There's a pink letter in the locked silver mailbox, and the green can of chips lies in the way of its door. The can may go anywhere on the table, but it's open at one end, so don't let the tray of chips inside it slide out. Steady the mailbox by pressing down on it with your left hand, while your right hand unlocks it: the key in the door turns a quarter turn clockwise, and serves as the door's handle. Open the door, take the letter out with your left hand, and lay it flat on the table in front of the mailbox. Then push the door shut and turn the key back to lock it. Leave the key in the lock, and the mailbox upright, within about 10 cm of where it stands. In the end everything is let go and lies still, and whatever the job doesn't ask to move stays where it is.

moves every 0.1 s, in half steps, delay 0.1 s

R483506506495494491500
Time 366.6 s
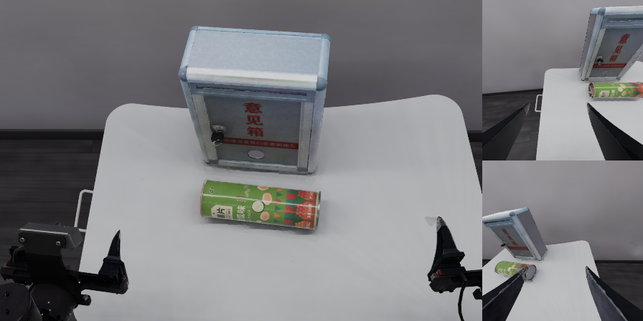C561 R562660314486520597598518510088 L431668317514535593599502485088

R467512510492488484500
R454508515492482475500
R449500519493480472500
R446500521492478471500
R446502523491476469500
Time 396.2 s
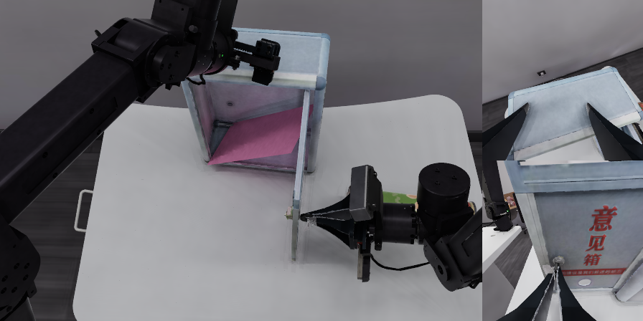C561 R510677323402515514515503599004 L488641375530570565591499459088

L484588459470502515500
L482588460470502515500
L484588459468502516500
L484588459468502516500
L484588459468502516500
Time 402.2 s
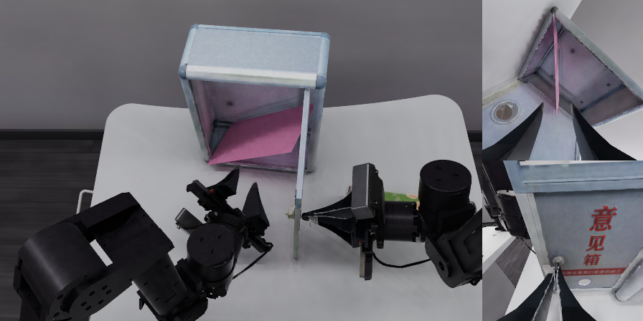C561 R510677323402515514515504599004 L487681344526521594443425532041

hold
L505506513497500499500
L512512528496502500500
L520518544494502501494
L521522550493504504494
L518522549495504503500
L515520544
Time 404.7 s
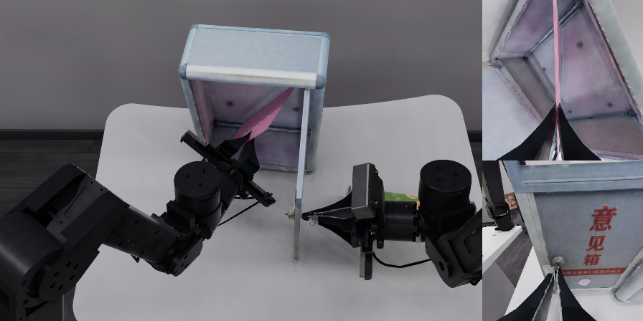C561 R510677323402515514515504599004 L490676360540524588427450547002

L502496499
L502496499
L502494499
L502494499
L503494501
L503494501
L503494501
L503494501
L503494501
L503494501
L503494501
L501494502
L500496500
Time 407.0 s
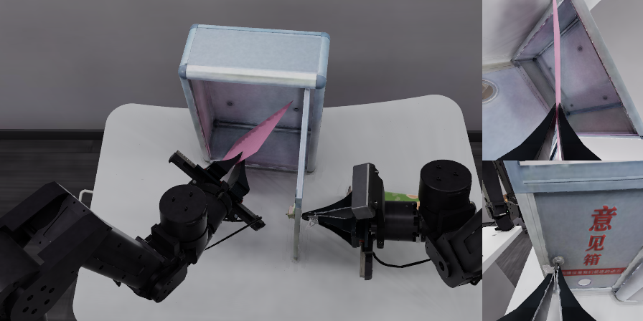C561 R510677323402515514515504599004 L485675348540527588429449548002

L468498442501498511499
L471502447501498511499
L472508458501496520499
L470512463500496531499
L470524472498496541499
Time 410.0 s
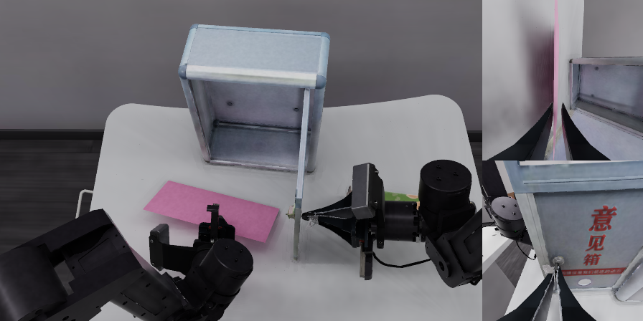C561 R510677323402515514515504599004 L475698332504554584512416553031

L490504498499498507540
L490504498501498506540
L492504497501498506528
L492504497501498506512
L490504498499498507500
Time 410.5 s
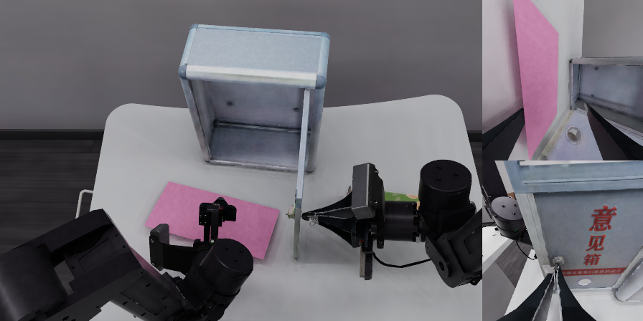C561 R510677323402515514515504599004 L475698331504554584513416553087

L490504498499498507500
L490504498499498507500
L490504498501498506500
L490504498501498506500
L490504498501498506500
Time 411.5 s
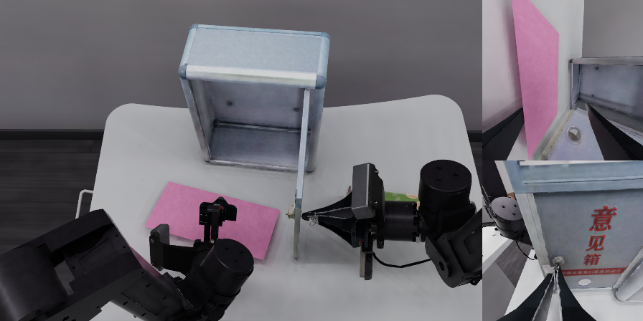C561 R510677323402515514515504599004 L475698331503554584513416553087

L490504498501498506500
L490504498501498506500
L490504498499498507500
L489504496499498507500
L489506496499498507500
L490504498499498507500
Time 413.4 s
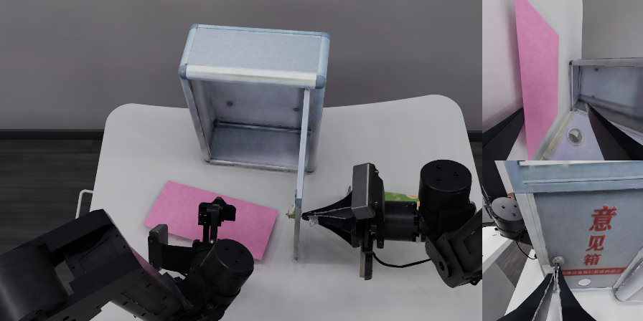C561 R510677323402515514515504599004 L474698331502554584514416553087

L499504498
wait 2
L493502481
L486502463
L482490446499504503500
L481478445501508506500
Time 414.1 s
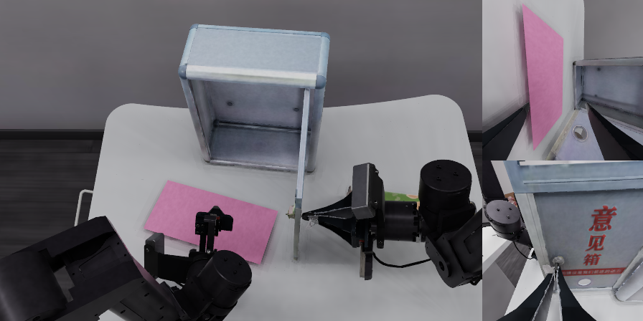C561 R510677323402515514515504599004 L472698325502554584517417553087

L486462464502516517500
L493450486502524526500
L497440499502532530500
L499444498499536534500
L499446503497536535500
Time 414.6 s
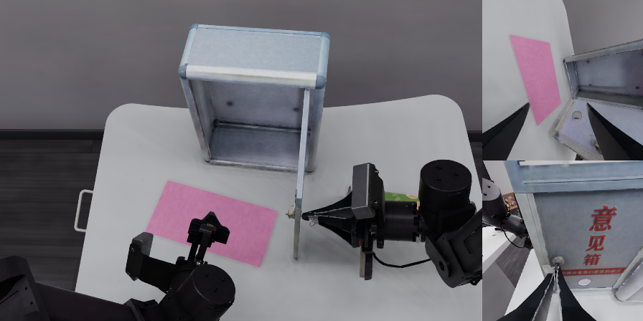C561 R510677323402515514515504599004 L471685321509552585539420545087

L499446507498536537500
L502442517499538534500
L502440521499538534500
L502438526497538535500
L501438529497538535500
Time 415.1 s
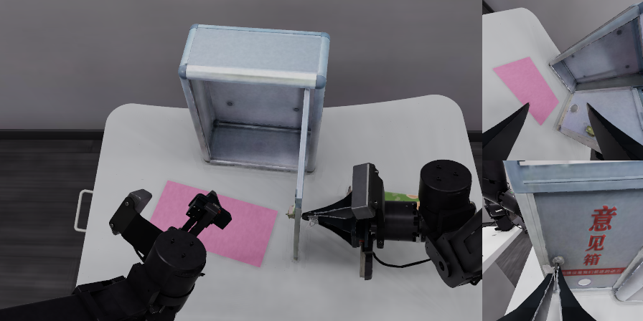C561 R510677323402515514515504599004 L470670326517555582568433531087

L501438529499538534500
L501438529499538534500
L503436528499538534500
L503434528498540532500
L502434526500540531500
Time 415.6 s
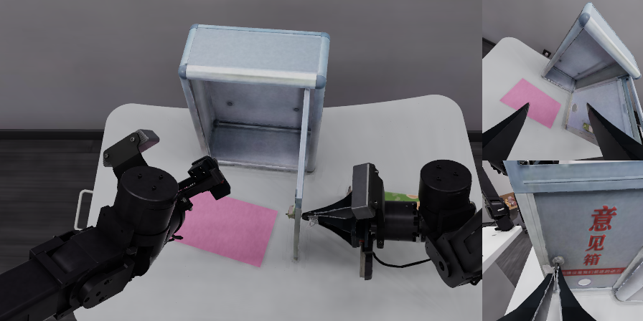C561 R510677323402515514515504599004 L469655334523560577588453510087

L502434526500540531500
L503438528500538531500
L504438529498538532500
L510440538498538532500
L516440546500538531500
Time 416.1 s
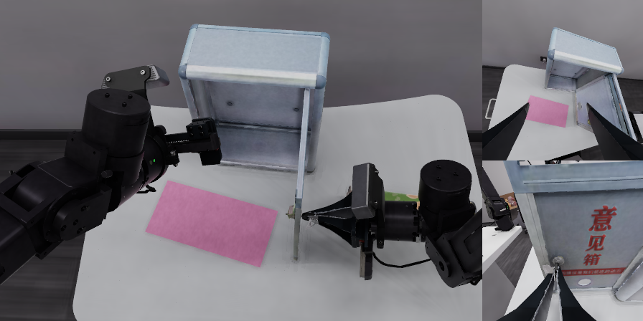C561 R510677323402515514515504599004 L469639343527566570596476485087

L529458553499532525500
L538474557498526519500
L541484558499522516500
L545490558501518511500
L548496559501514506500
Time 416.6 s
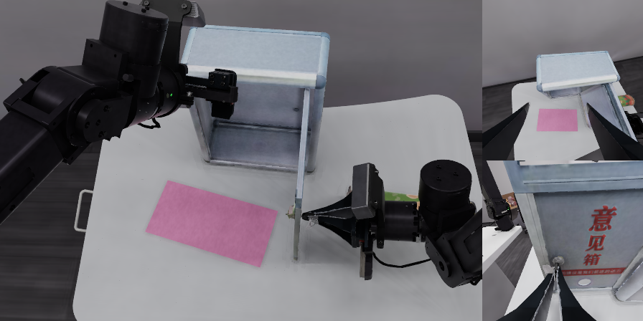C561 R510677323402515514515504599004 L476633358528570566594493468087

L551502557499510503500
L539500536498508501500
L537504537501508502500
L541510546501510502500
L538512539501510502500
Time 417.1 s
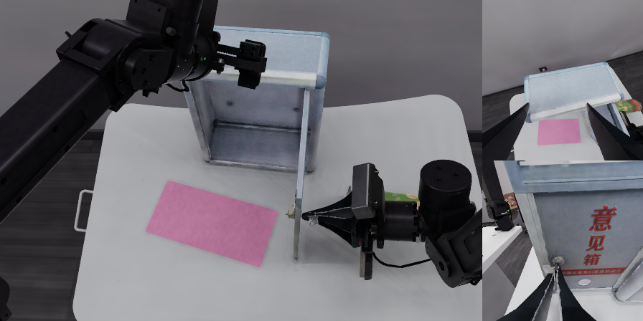C561 R510677323402515514515504599004 L485636370528572564593497463087

L523522524499508503500
L514526515501508502500
L509536509498508501500
L504540500495506503500
L503530496492504502500
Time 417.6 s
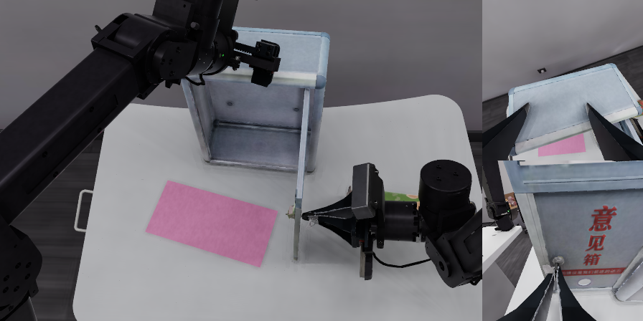C561 R510677323402515514515504599004 L488641374529572563591499459087

L498542487488504506500
L495554482484504508500
L495560480482504509500
L493564477479502511500
L490568476477502512500
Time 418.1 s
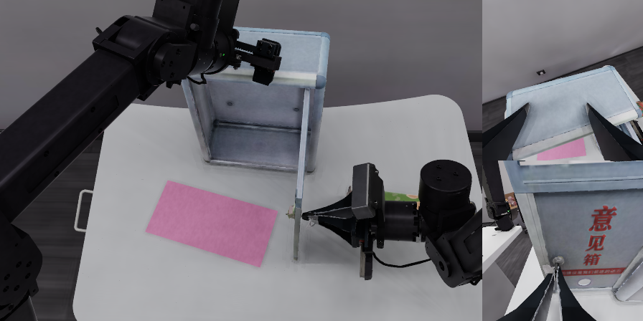C561 R510677323402515514515504599004 L488641375530571564591499458087

L488572472475502513500
L487578471475502513500
L488582468473502514500
L487588466471502513500
L486588467469502514500
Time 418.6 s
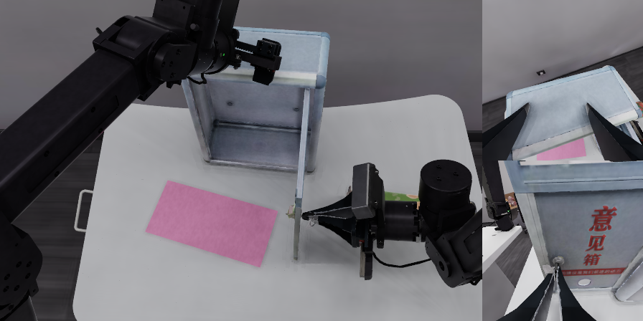C561 R510677323402515514515503599004 L488641375530571564591499458087

L487588466470502515500
L486588464470502515500
L485588465471502514500
L486588464471502513500
L486588464470502515500
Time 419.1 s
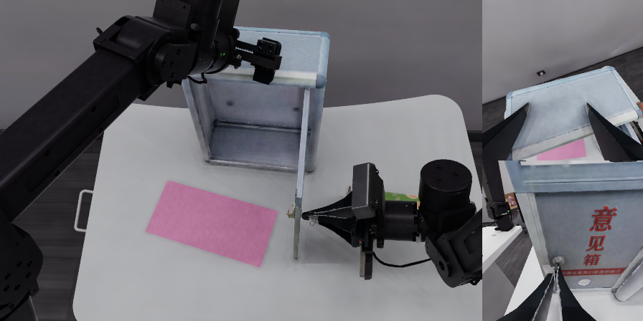C561 R510677323402515514515503599004 L488641375530571564591499458087

L486588464470502515500
L486588464469502514500
L486588464469502514500
R479502502500516500497 L486588464470502515500
R460502505500532500497 L485588465470502515500
R449500510500542500497 L486588464470502515500
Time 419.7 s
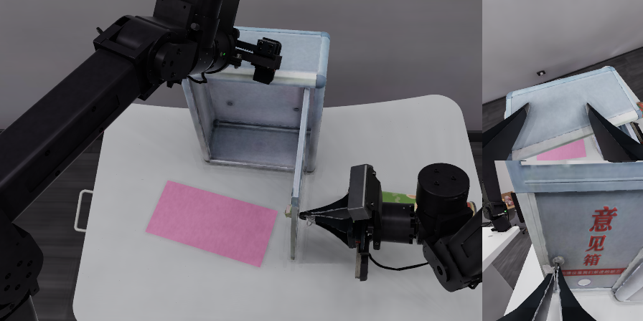C561 R506677323404516523524502597004 L488641375530571564591499458087

R449498515498542501497 L486586464469502514500
R452500520498544501497 L486586464469502514500
R453502522500544500496 L486588464471502513500
R455502527500544500496 L484588463471502514500
R456502529500544500496 L485586465470502515500
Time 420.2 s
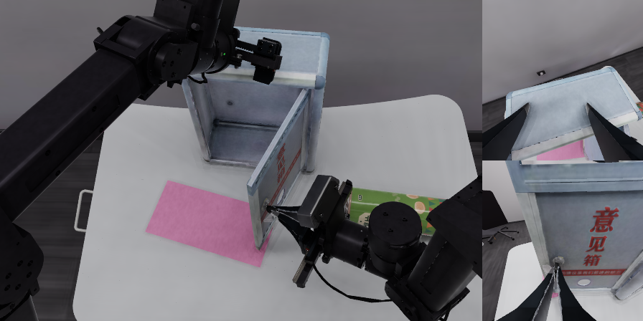C561 R494677327417516554555502584004 L488641375530570564591499458087

R458504532500544500496 L485586465469502514500
R462504535500544500496 L486588463469502514500
R465504538498542501496 L486586463470502515500
R468506539497544499496 L485586465470502515500
R470506542499544498496 L486588463469502514500
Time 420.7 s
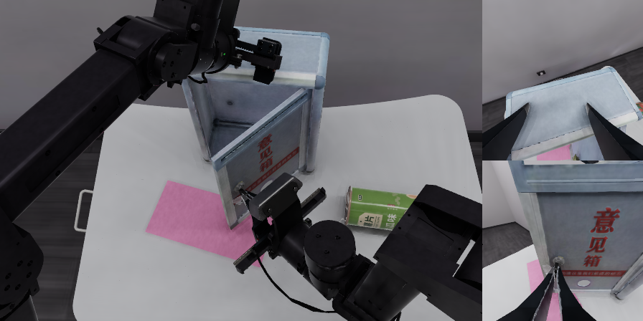C561 R484677335440516578579501561004 L488641375530571564591499458087

R473506545499544498496 L486588463469502514500
R478506545499542498496 L486586463469502514500
R479506547499542498496 L484588463470502515500
R481506547499542498496 L484588463470502515500
R484506548498542496496 L486588463470502515500
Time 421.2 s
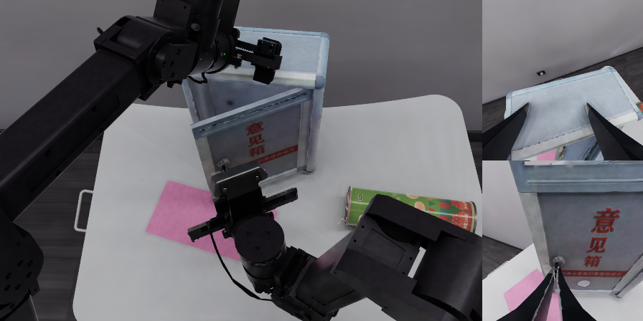C561 R478677346470515594595501530004 L488641375530571564591499458087

R489506548498542496496 L486586463469502514500
R492506547498538496496 L486588463469502514500
R496508531498524496496 L486588463469502514500
R497508526498520496496 L484588463470502515500
R498508528499522498496 L484586463470502515500
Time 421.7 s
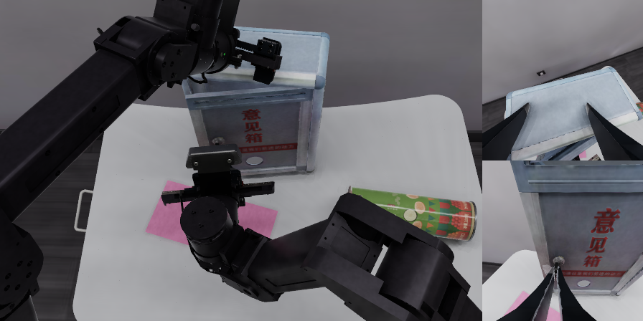C561 R476677355497515599600500503004 L488641375530571564591499458087

R498508528498520496496 L486586463469502514500
R500508522498516496496 L486588463469502514500
R501508515498508496496 L486588463469502514500
R500508513499508498496 L484586463470502515500
R499508516499510498496 L484588463470502515500
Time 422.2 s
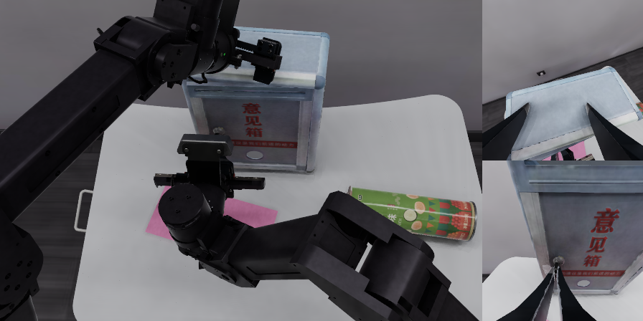C561 R476677359510515598600500490004 L488641375530570564591499458087

R500508518498510496496 L484588463470502515500
R499508516498508496496 L486586463469502514500
R499508512495504480496 L486588463469502514500
R501508506494500465496 L486588463469502514500
R500508504490498454496 L486588463468502516500
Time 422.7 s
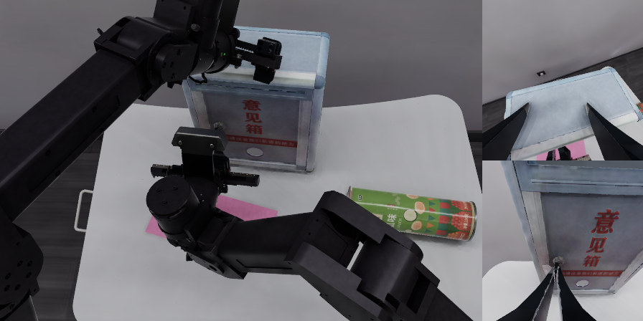C561 R476677361518515597598492483004 L488641376530570565591499459087

R500506504491498451496 L485588461468502516500
R500506504490498449496 L485588461469502514500
R502506504490498449496 L485586461469504514500
R502506504490498449496 L485588461469504514500
R502506504490498449496 L485588461468502516500
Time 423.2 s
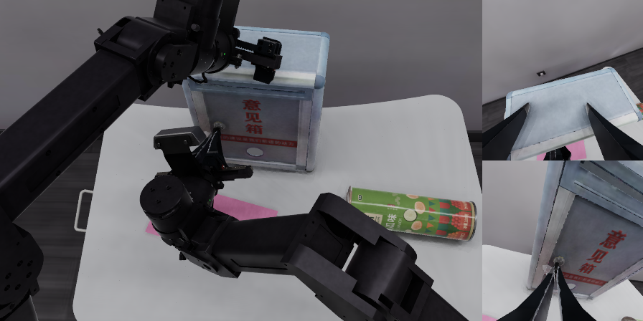C561 R476677361522514597589457486004 L488641376530570565591499459087

R502506504492500448496 L486588460468502516500
R502504504492500448496 L485588461468502516500
R503504505490500449496 L485588461469504514500
R503504505490498449496 L485588461469504514500
R502504504490498449496 L485588461468502516500
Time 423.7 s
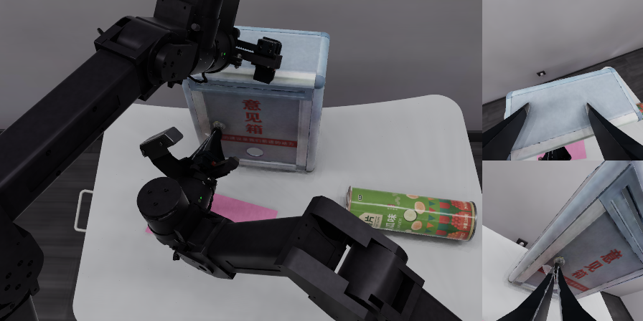C561 R476677361526511596568427489004 L488641376530570565591499459087

R502504504493498450496 L485588461468502516500
R503504505493500450496 L485588461468502516500
R503502505491500451496 L485588461469504514500
R502502504490500449496 L485588461469504514500
R502502504490500449496 L485588461470502515500
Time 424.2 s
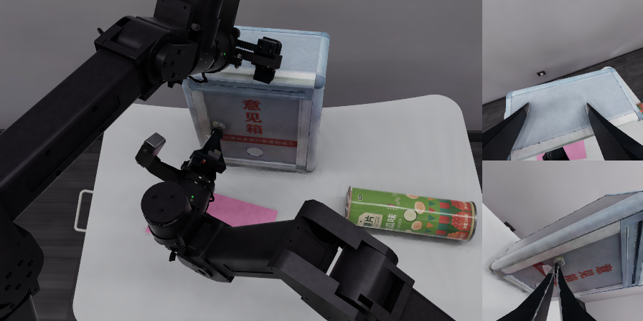C561 R476676361529506595534406495004 L488641376530570565591499459087

R503502505493500450496 L485588461468502516500
R503502505493500450496 L485588461468502516500
R502502504493500450496 L485588461467504514500
R502502504491500451496 L485588461469504514500
R503502505494500465496 L485588461470502515500
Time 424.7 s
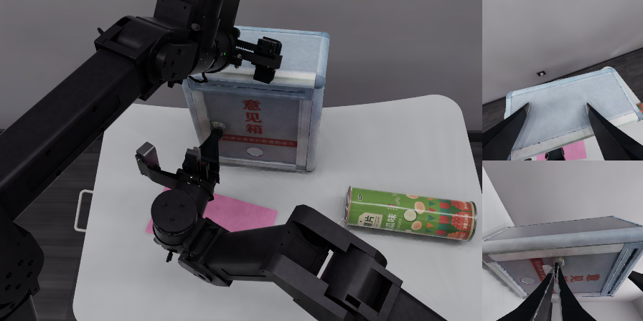C561 R476676361530501595503400500004 L488641376530570565591499459087

R501502506495500482496 L485588461468502516500
R501502506498500492497 L485588461468502516500
R503502505499500494497 L485588461467504514500
R502502504 L485588461469504514500
R502502504 L485588461470502515500
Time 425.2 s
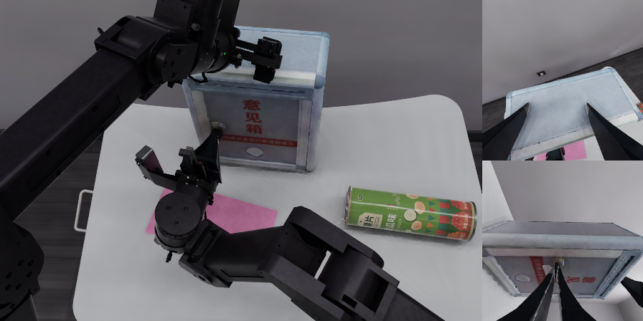C561 R476676361530500595497400501004 L488641376530570565591499459087

R503502505 L485588461468502516500
R500502504 L485588461468502516500
R502502504 L485588461467504514500
R503502505 L485588461469504514500
R503502505 L485588461470502515500
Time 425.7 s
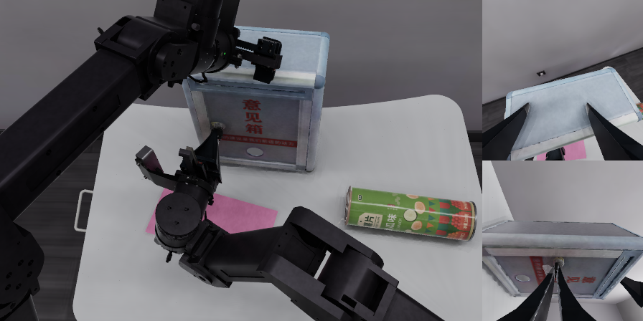C561 R476676361530500595497400501004 L488641376530570565591499459087

R500502504 L485588461468502516500
R500502504 L485588461468502516500
R502502504 L485588461467504514500
R503502505 L485588461469504514500
R503502505 L485588461470502515500
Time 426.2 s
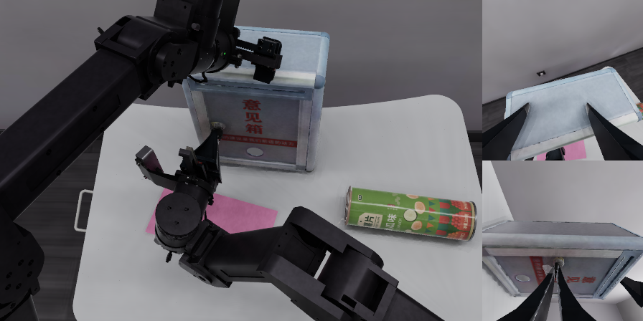C561 R476676361530500595497400501004 L488641376530570564591499459087

R502502504 L485588461468502516500
R500502504 L485588461468502516500
R500502504 L485588461467504514500
R502502504 L485588461469504514500
R502502504 L485588461470502515500
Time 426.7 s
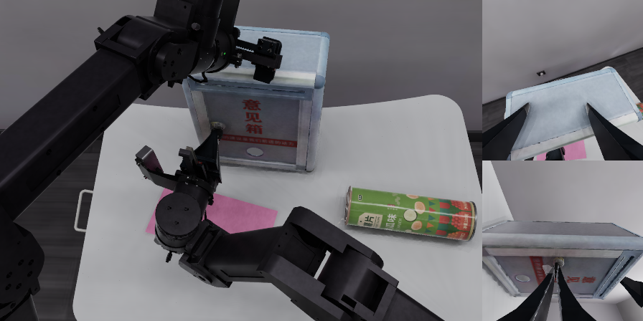C561 R476676361530500595497400501004 L488641376530570564591499459087

R502502504 L485588461470502515500
R502502504 L485588461468502516500
R502502504 L485588461467504514500
R500502504 L485588461467504514500
R500502504499498498540 L485588461470502515500
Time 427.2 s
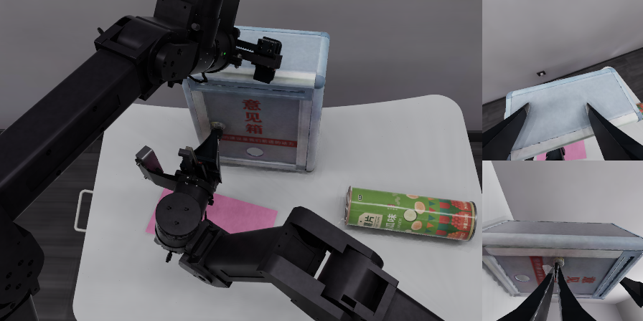C561 R476676361530500595496400501004 L488641376530570564591499459087

R500502504499498498540 L486586460470502515500
R503502501500500500531 L485588461468502516500
R501498497499502503511 L485588461467504514500
R500498496 L485588461469504514500
R500498496 L485588461470502515500
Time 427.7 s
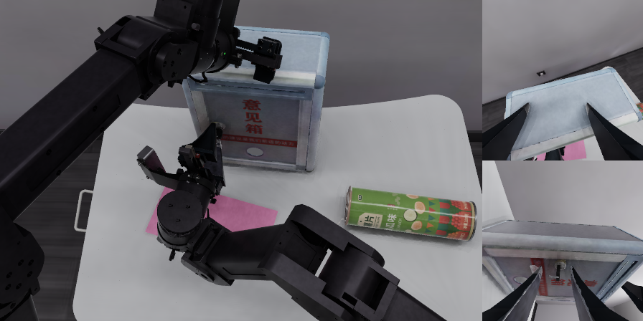C561 R476677363529500596493400502044 L488641376530570565591499459087

R502494495 L485588461468502516500
R502494495 L485588461468502516500
R499490476496498506500 L487570466472504512500
R494486458494492510500 L490554471479504511500
R488482437490488512500 L494526479486502507500
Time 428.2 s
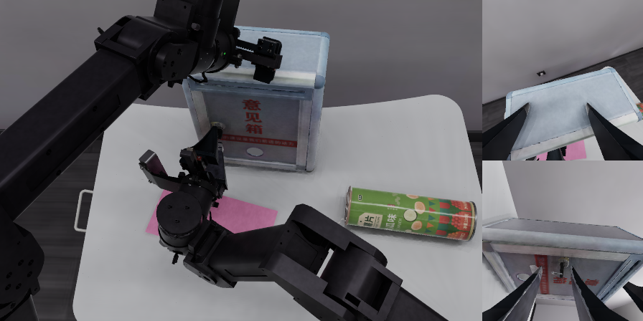C561 R476678359526503596493400506044 L488641376530570564591499459087

R484480428488484515500 L495502485493502504500
R491486442488488513500 L498496487496504502500
R495490460492494511500 L495480482
R501494475495498507500 L493466477
R502494477496500506500 L494458479
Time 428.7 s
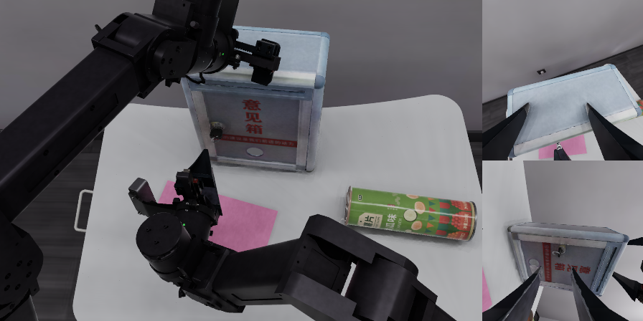C561 R473676348516513598496401514044 L487640373529573562591500458087

R499490480499500507500 L499454485
R500488482499500507500 L500462487
R503490487 L502472490
R503488492 L503474492
R502490495 L503472492
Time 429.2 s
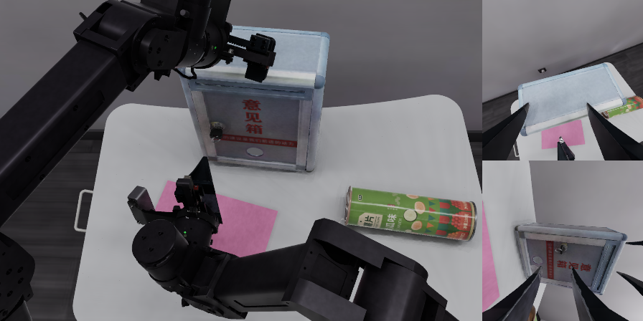C561 R473676345513516598498401516044 L486635371529574561590500457087

R503490496 L500470491
R503490496 L500470491
R503490496 L500470491
R503490496502504504500 L502476495
R503490496 L503480496
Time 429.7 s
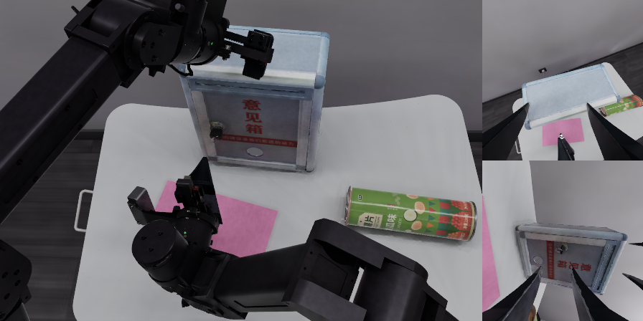C561 R473676345513516598498401516044 L485632370529574561590500457087

R503490496 L504484496
R503488496 L505486497
R503488496 L505486497
R504488498504504503500 L504486498
R504490498504504503500 L504486498
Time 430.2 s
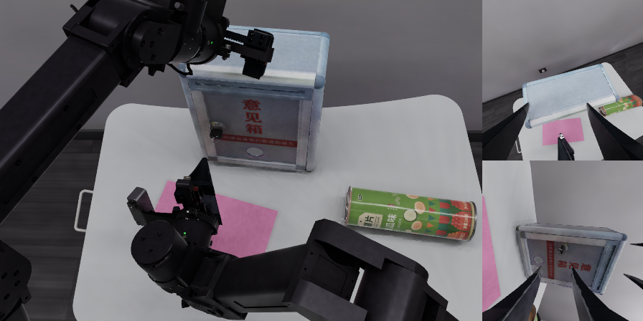C561 R472676345513516598498401516044 L486632370529574561590500457087

R504490498504504503500 L504486498
R505492497 L504486498
R505494497 L504484498
R505494497 L504486498
R505494497 L504488498
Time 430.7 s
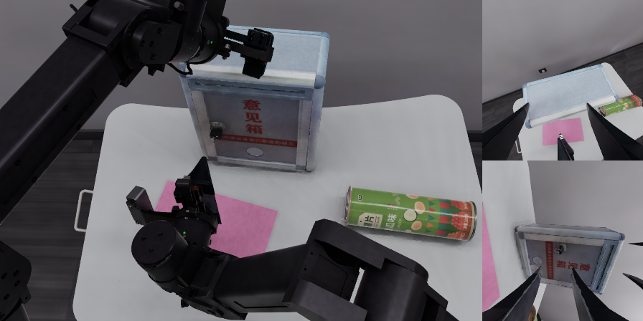C561 R472675345513515598499401516044 L486631370529573562590500457087

R505494497 L504490498
R504496498 L504490498
R502496499 L504490498
L504490498
L504492498
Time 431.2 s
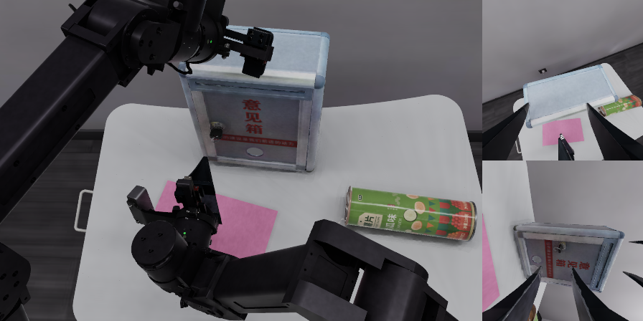C561 R473675345514515598499401515044 L486630370529573562590500457087

L502494499
hold
hold
hold
hold
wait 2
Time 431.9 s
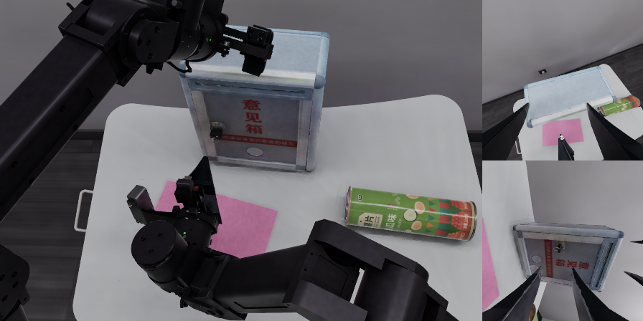C561 R473674345515515598499401515044 L486630370530573562590500457087

hold
hold
hold
hold
hold
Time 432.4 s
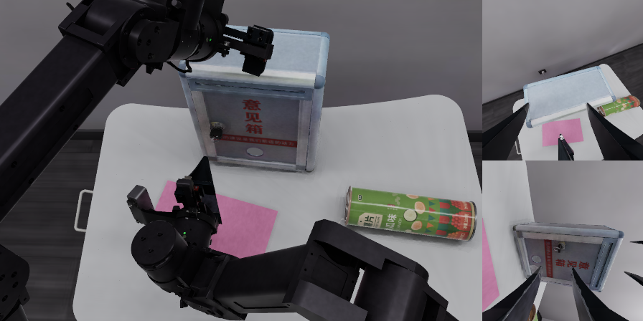C561 R473674345515515598499401515044 L486630370530573562590500457087

hold
hold
hold
hold
hold
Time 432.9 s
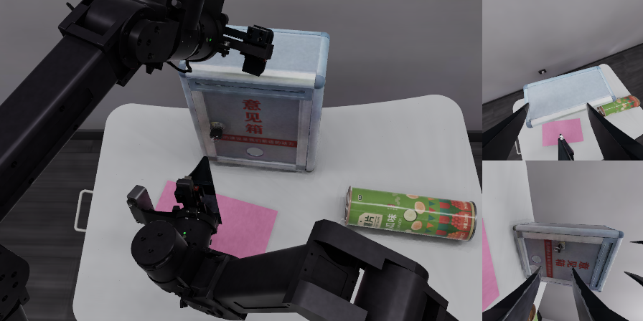C561 R473674345515515598499401515044 L486630370530573562590500457087

done
